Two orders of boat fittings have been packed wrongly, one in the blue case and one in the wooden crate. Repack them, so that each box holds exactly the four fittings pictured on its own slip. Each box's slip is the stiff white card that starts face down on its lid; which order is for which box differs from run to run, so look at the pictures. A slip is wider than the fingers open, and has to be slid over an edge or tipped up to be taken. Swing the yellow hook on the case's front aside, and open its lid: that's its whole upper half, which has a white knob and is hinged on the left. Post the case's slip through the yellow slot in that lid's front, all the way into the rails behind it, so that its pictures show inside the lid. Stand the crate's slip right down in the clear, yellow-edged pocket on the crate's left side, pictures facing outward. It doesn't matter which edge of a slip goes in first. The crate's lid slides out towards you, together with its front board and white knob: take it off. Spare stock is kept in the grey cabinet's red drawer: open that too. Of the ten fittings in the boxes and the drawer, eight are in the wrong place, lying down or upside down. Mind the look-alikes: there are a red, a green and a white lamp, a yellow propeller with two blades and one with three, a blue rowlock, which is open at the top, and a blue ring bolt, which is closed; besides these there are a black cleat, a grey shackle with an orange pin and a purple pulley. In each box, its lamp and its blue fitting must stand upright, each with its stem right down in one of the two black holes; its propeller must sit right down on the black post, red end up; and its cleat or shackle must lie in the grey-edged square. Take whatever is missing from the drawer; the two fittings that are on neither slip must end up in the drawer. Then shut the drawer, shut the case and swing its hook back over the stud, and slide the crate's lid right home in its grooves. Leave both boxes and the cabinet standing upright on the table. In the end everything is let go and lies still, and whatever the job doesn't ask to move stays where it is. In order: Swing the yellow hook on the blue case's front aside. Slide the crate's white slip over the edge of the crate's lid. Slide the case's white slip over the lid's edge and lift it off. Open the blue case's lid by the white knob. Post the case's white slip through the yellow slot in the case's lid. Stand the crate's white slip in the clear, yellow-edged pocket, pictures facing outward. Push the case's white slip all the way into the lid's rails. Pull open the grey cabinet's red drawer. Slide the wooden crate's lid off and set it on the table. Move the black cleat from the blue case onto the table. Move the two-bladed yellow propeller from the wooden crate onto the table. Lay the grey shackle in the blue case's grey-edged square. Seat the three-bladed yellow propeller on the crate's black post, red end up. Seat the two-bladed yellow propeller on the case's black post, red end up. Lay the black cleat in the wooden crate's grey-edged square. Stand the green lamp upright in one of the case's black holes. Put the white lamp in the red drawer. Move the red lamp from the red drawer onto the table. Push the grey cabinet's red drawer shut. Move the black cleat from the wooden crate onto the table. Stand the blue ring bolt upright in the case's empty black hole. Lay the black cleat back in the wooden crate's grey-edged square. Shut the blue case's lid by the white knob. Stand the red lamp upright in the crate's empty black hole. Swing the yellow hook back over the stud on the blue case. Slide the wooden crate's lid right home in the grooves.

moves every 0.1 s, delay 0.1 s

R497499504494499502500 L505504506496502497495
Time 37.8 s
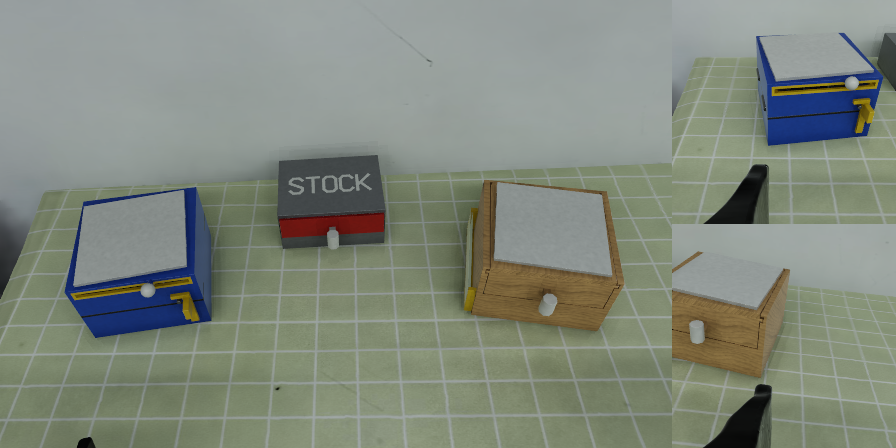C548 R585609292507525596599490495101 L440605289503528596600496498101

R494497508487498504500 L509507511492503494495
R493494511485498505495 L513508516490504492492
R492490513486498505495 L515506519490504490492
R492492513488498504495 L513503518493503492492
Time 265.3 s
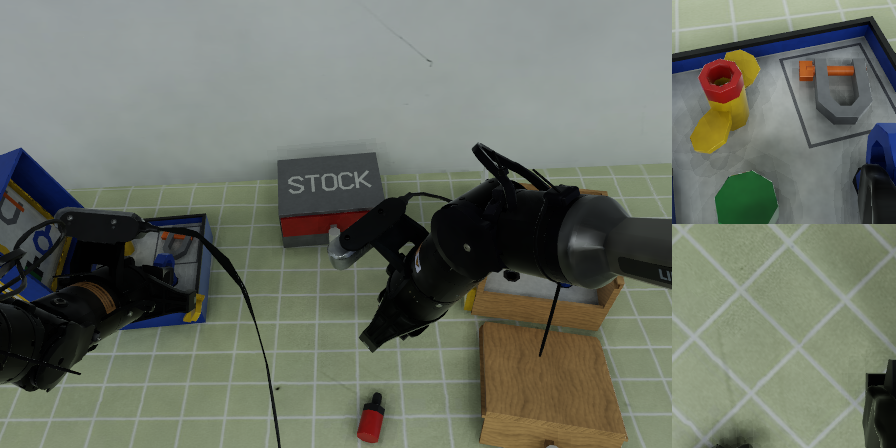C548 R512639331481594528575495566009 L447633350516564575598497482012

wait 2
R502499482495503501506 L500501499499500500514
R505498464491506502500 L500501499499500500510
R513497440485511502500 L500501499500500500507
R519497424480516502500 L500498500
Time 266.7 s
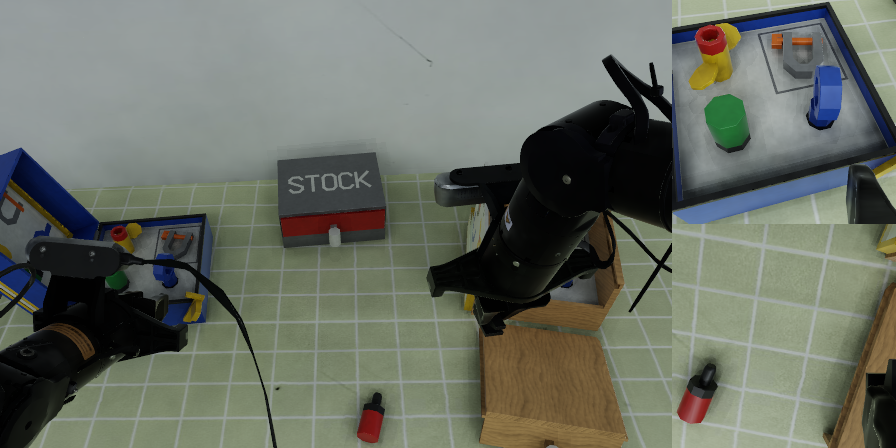C548 R533623325499599514600500509010 L449625335516562577598497482022

R532503537502519493500 L503493500503500499500
R531504534502518494500 L503493501503501500500
R530506531502517494500 L503494501503501500500
R529507529502517495500 L502494501503501500500
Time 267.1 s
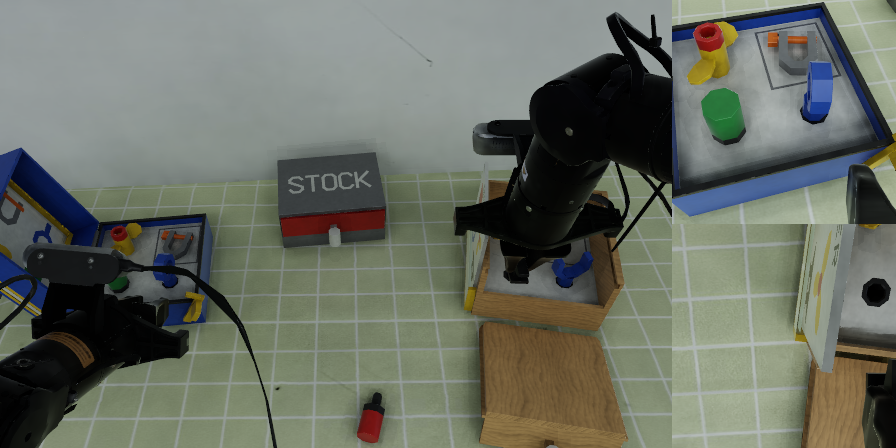C548 R542622338508598518599494487010 L450625333516561578598497482022

R529508528502517496500 L502495501
R530510527502518496500 L501497501
R531513527503519496500
R532515527504521497500
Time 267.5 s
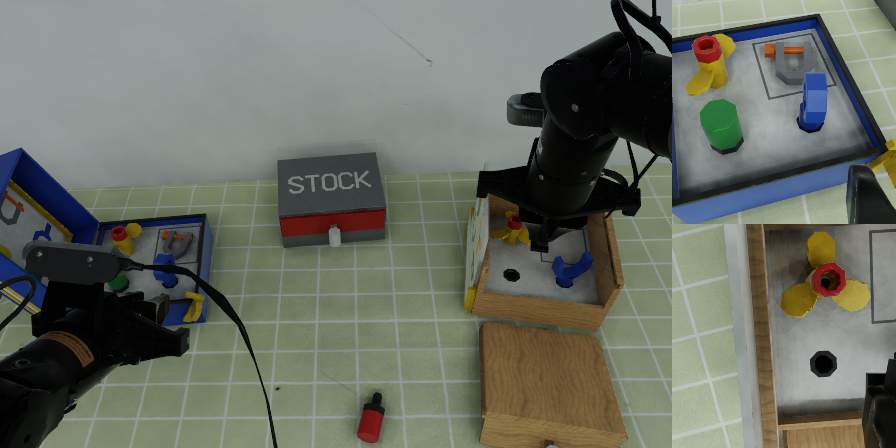C548 R551622349516597521594491468010 L450623334516559579598497482022

R532520527505524498500
R531524528507526499500
R524531522507524501500
R518537516506521503500
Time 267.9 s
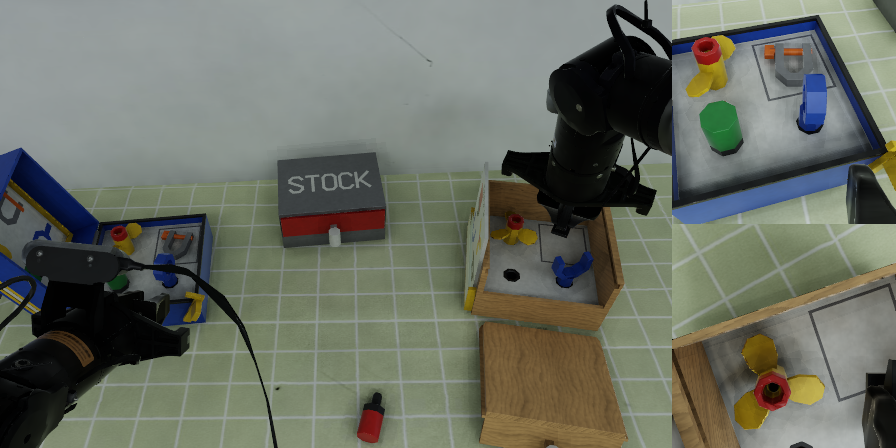C548 R561627358524595522582492443010 L450623334516559579598498482022

R510537509504513502500
R505536503501506501500
R503527500
R502518498
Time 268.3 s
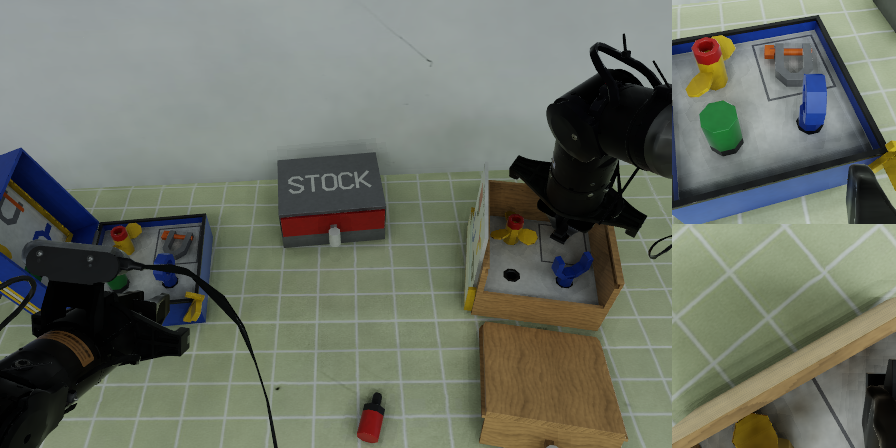C548 R563635362525594524573498431010 L450623334516559579598498482022

R503513498
R503512497
R503511497
R503511497
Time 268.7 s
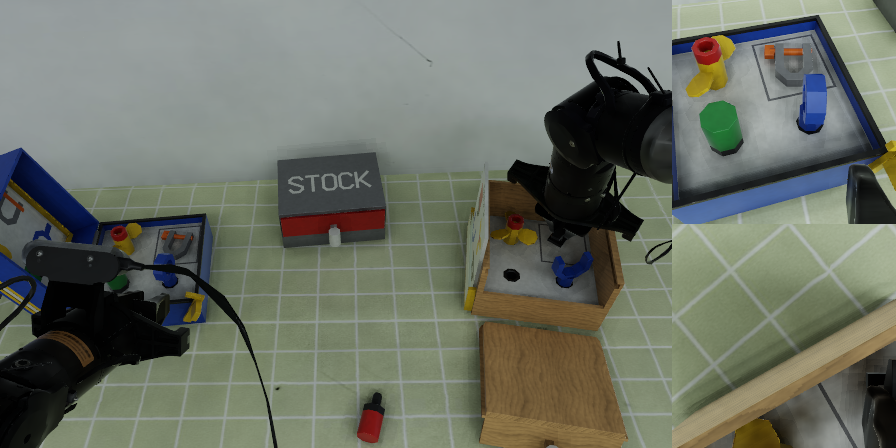C548 R563637363524594524573499432010 L450623334516559579598498482022

R503510498
R502507498
R501503499
hold
